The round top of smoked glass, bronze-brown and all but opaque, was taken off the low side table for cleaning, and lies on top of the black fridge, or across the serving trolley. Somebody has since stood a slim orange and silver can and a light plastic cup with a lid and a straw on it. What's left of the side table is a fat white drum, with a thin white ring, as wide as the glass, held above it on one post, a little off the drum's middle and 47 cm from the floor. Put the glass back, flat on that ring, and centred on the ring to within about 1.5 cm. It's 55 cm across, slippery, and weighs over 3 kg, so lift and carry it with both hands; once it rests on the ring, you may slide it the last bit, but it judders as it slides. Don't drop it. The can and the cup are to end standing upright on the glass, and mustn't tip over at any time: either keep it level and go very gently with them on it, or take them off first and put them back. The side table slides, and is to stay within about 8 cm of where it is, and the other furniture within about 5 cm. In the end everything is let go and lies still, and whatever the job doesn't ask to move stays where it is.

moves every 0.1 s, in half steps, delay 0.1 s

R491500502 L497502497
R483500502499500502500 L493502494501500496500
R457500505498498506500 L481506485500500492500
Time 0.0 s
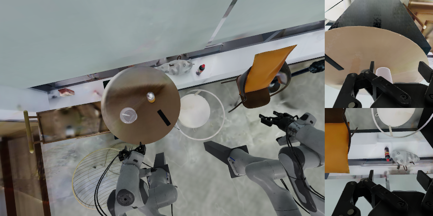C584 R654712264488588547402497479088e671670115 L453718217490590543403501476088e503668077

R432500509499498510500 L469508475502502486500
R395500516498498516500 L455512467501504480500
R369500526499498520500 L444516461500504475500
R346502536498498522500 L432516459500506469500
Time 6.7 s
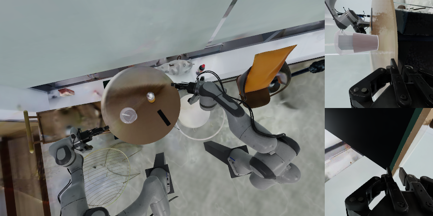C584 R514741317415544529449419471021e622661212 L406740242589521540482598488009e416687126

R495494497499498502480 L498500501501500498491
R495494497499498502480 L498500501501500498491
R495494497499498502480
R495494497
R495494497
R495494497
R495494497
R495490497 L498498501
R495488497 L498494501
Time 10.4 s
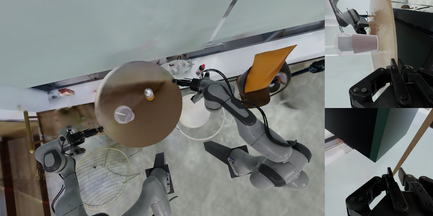C584 R515719316414542529450419469020e627655207 L406718241589521540481598489009e420680124

R493502502 L498506506
R495498505 L498500508
R495498505 L498498508
R495496505 L500496508
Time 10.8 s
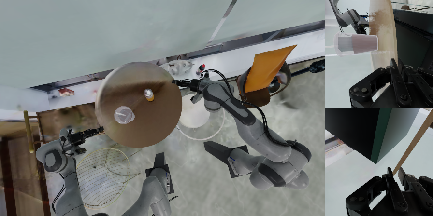C584 R514720316414541529450419469020e627655207 L406719241589521540482598489009e420681124

R495496505 L500496508
R495496503 L500496508
R495496503 L498498506
R493498502 L498498506
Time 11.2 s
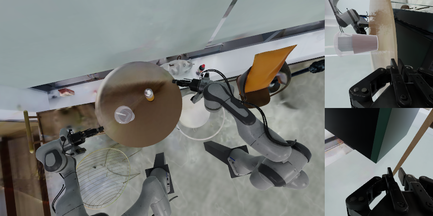C584 R515719316414541530451419468020e627655207 L406718241589522540481598490009e420681124

R494498500 L499500504
R494500500
R494500498
R495500497
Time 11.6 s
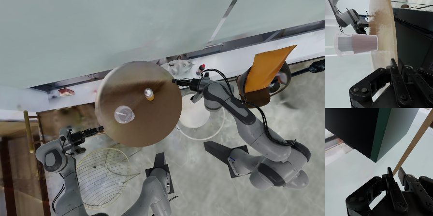C584 R514719317414541530451419468020e627655207 L406718242589522541481598490009e420681124

R497500497
R497498495
R499498496
R499498496
R499498496
R499498496
R502498494 L504500499
R506498491 L509500496
R518498486 L521498491
R530496479 L533498486
R551496470 L554498477
R568494460 L571496465
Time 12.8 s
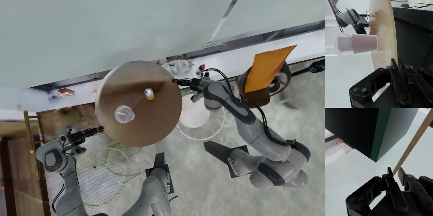C584 R515719318414540530451418469019e628654207 L407718242589522541481598491009e421680122

R590494449 L592496456
R606492443 L606496449
R590494447 L592500456
R598494449 L597502459
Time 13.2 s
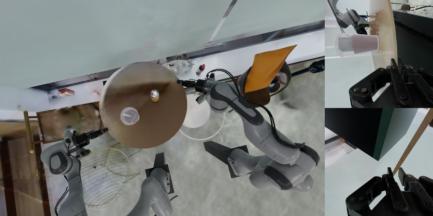C584 R525718314413540530452418469019e634651203 L417716238589522541480598491009e425677116

R603494453 L603502463
R603496455502498499490 L602504467
R611494457 L609504469498500499491
R614494458 L613504470
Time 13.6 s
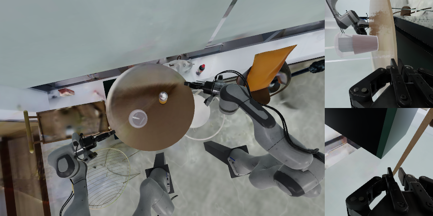C584 R536717312413540530452418469019e641647198 L428714235588523541479597491009e432670110

R618492459504498499490 L617504471
R620492459 L619506473501498498491
R622492462 L618506477
R619492463503494497490 L617506479
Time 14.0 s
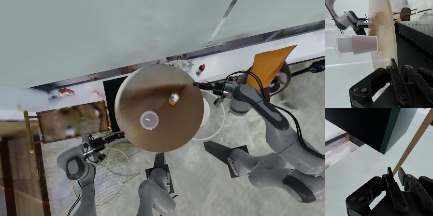C584 R551715311413538531452418469019e649644193 L444713233588524541477597491009e441665105

R618492467501494496490 L614504484500498494491
R616492468501494498490 L611502488500498492491
R613492470 L608498491502498492491
R612492474 L605496494503496490491
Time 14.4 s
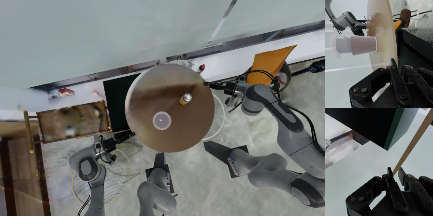C584 R567714312413539531452418468019e655643189 L460713233588526540476597490009e448661101

R610492475 L604494496503496490491
R607492476 L602490496503496490491
R605492478 L600488497503496490491
R603492479498494499490 L600484497503494488491
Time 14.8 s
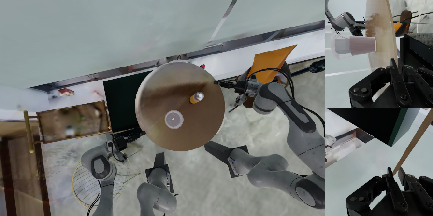C584 R582713314413539531452419467019e659642187 L475713235588527540475596490010e452660099

R602492481496494499490 L598482499503494488491
R600494481496494499490 L598480499503494488490
R597496484496494501490 L595480500503494488490
R595496486496494501490 L592478503501494488491
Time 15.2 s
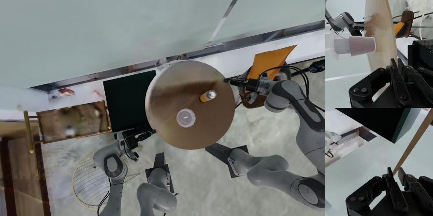C584 R597712316413539531451419466019e662642186 L491713237587527540474596491010e454660098

R594498489496494501490 L592480505501494488490
R592498495498494501490 L591480509501492488490
R591500499498494501490 L592482512501492488491
R589506500496492501490 L590484511501492488490
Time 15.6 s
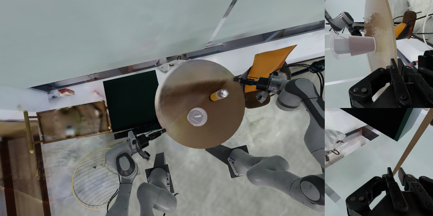C584 R612711318413539531451419466019e664642186 L506713239587527541475596490010e454660098

R586510502496492501490 L591488509503494488490
R584514501496492501490 L588490511503494488490
R583520499496492501490 L587494508503494488490
R582524495496490501490 L585496506504494491490e465506530
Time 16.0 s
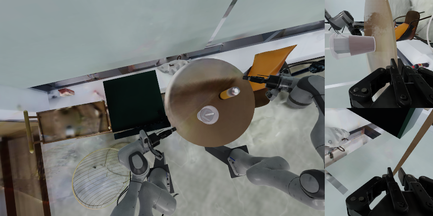C584 R627712321413539531451420466019e665643190 L521715240587526542476596489010e451659102

R583528493496490501490 L584498503504496491490e470502538
R582534486494490500490 L582502501504496491490
R583538484494492500490 L581506500504498493490
R584542481494492500490 L581508500504498493490
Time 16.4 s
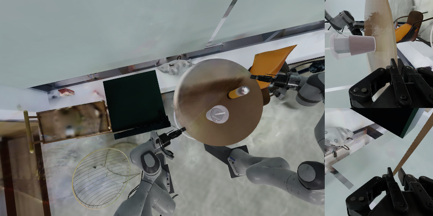C584 R640715322413540529452420465019e665644196 L536718239586525544478597488010e449657109

R582546478495492503490 L577512499506498493490
R583550474495492503490 L575516497505498495490
R582554472495494503490 L573520498507498496490
R581558467493494502490 L568524499507498496491
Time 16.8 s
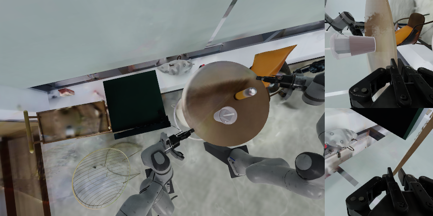C584 R652721321412539528452420464019e665646202 L550724236586525544479597487010e450654118

R579560467494496500490 L564528502507498498491
R579562465496496501490 L561532504509498498491
R576568462496496501490 L557538504509498498491
R575572460 L553544503511498497491
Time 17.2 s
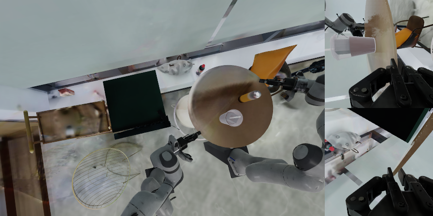C584 R662729319412540526453420464019e666649209 L561732232586525545479597486010e456649126

R573576457 L550548505511500497491
R567582456 L542554505511500497491
R560588454 L534560503511500497491
R554590452 L529562501511498497491
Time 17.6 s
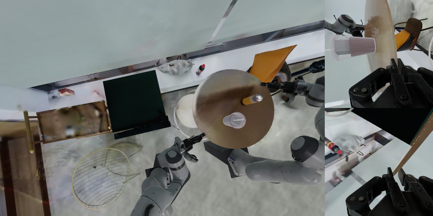C584 R671741316412541526452420464019e668653216 L571743228586526544479597485010e468645135

R544594451 L518568503511498497491
R533596453497498505490 L508572502511498497491
R524596455498498508490 L498574506511498497491
R511596459498500508490 L487576509513498497491
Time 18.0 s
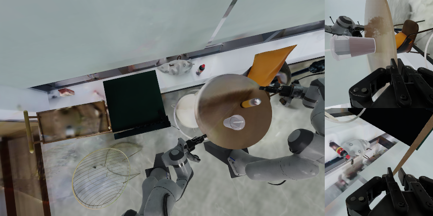C584 R676755312413542525451420464019e669658223 L576756225586526544478596485010e482643144

R502596461498500508490 L478576513514498495491
R496596462498500508490 L472578513514498495491
R489596464498500508490 L462576517512498495491
R484596465496500507490 L456576519512496495491
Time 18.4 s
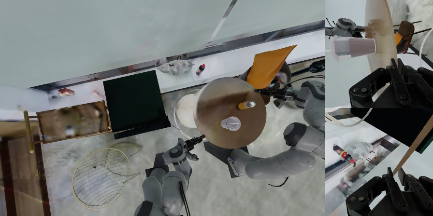C584 R676770311412541525452420463019e670664231 L576771223586526543478597486010e500645154

R482596464497502505490 L451576522511496497491
R480596466497502505490 L447576528511496497491
R480594466497504505490 L444576531511496497491
R480594466495504505490 L444574533511496497491
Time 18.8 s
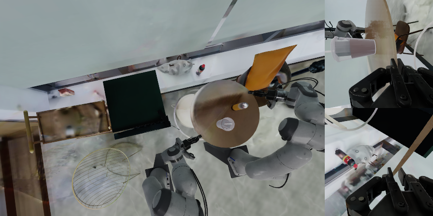C584 R672784311412541524453420462019e671671237 L573786222586526543478597486009e517653164

R480596466495504505490 L442576532509496496491e568582594
R479596463495504505490 L442574530509496496491e551588598
R479596461494504507490 L440572530509494496491
R480596460494504507490 L438570531512494495491
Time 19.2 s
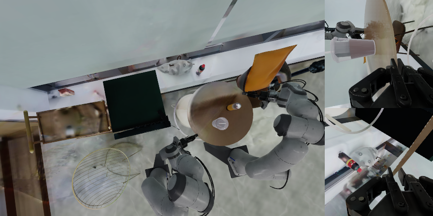C584 R668798313412541525452421462019e671679243 L570801223587526543478596486010e530666176

R478596457494502507490 L439570529512494495491
R479598455492502506490 L437568529511494497491e503596592
R479598453492502506490 L437568527511494497491e491594589
R480600451492502506490 L435564526511494497490
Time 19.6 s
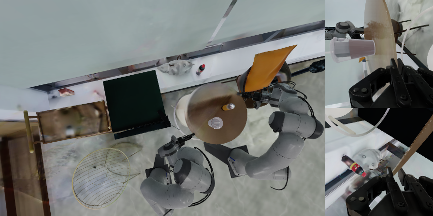C584 R665813314412541525452421461019e672688248 L567816224586526543478597486010e536682187

R480600449492502506490 L433562528511496497490
R481600447490502506490 L433562526509496496490
R482602444490502506490 L434562524509496496490e463592571
R482604442490500506490 L434562522509496496490e455592569
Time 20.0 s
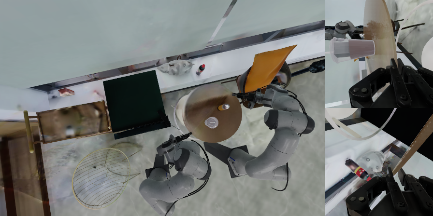C584 R661827315413541526452421462019e673699252 L564831224586526544478597486010e537697196

R483604440490500506490 L435562520509496496490
R483606438490500506490 L433562520509496496490
R484608436490500506490 L433562520509498496490
R485610432490500506490 L433562518509498496490e444588549
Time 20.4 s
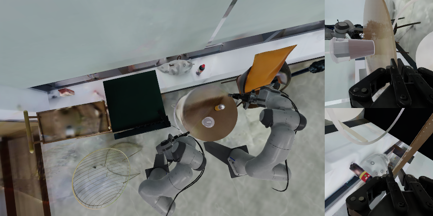C584 R659841316413541527452421461019e674710255 L562846225586526544479597486010e535712202

R485610432490500506490 L434564516509498496490e438588546
R485612430490498506490 L434564516509498496490
R486614428490498506490 L432564515509498496490
R486616428488498505490 L432564513509498498490
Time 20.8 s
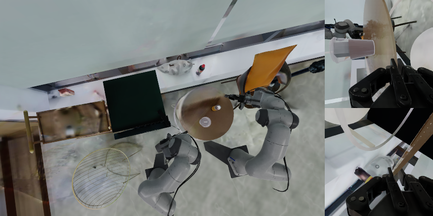C584 R657855317413540528451422461019e676722255 L560860226586525545479597486010e532727205

R488606427488498505490 L435554510509500498490
R489598425488496505490 L438546509509500498490e433560526
R491588425488496505490 L442536510509500498490e431548525
R493578426488496505490 L442524508509500498490
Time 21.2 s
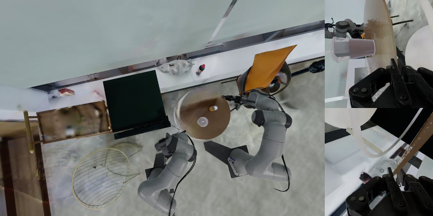C584 R655867317413540528451422461019e677733255 L558873226586524546480597487010e528739206

R493564424488498507490 L442510510506500500490
R494558422486498507490 L443502506506500500491
R494554420486496505490 L446496502
R494550420486496505490 L446494500e448502524
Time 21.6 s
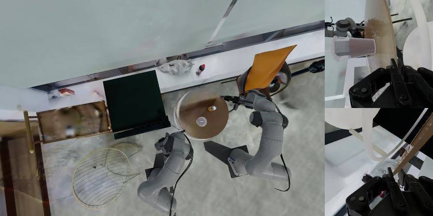C584 R655872318413539529452422460019e678740253 L557878227585523547480597488009e524745206

R494548420484496504490e520522489 L447492498e446500525
R493548417484496504490e521520489 L445490498
R493548417484496504490 L443490497
R492546413484494504490 L443490496
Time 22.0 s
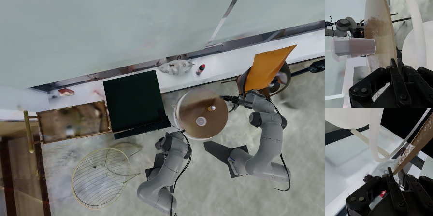C584 R655875319413539530451422460019e679743252 L557881228585523547481597488009e522748206

R492542411482492504490 L446488492
R492538411482492504490 L447482488e458492520
R490532411482492504490 L448478486e460486520
R490530411482492504490 L448476486
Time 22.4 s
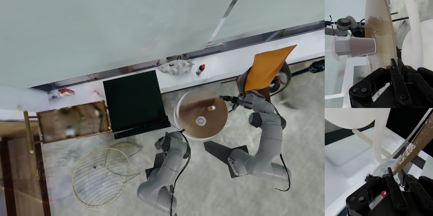C584 R655877319413539531451422460019e680745251 L557883228585523547481597488009e520749207

R490528411482492504490 L447474488
R491528409482492504490 L448474486
R492526413484492504490 L450474487
R491520423487492503490 L460474487
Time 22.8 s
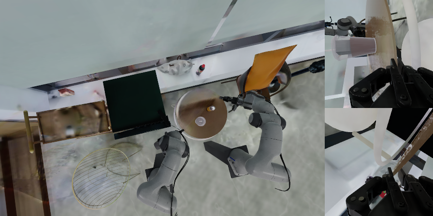C584 R655879315413539529452421463018e681746251 L553883228585522547480597490009e517749208

R491512438489494501490 L474476487
R496504453493494502490 L491482485
R498496468 L505488489
R499492481 L512492493
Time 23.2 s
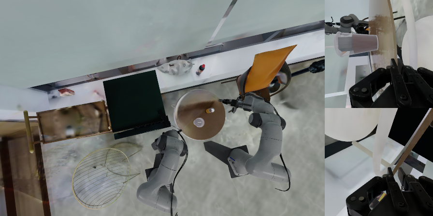C584 R654882309412540525453419465018e681747251 L549880227585522547480597490009e514748209

R499490487 L513496497
R496488491 L513498499
R496490493 L510502501
R494490492 L510502501
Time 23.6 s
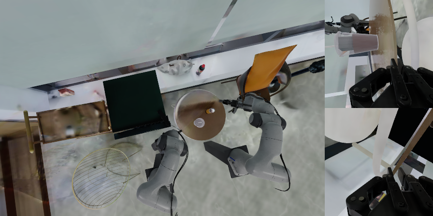C584 R655881308412540525453419465018e682747251 L549879227585522547480597490009e515747209

R492492492 L508504500
R492494492 L508504500
R492494492 L508504500
R492494492 L508504500
R491494494 L508504500
R491494494 L508504500
R491494494 L508504500
R491494494 L508504500
R491494494 L508504500
R489498493 L506512500500498500492
R489502493 L506518502499494502492
R487510495 L503532503501486504492
R485520496 L498546506500478506492
R484518498 L498544508502480507492e473528499
